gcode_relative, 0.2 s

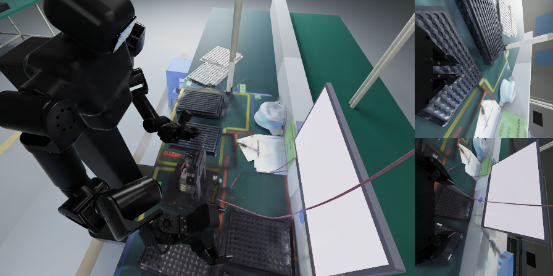R 468 -326 314, 79 23 -57, 27 -96 -2, 107. L 255 247 47, 55 61 -57, 75 -66 1, 18. Camera 426 -473 913, -10 62 -78, 99 16 1

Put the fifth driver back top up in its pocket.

T2 G91 G1 X-1.0 Y-1.6 Z-1.5 A6.1 B-5.6 C-0.5 S18.8
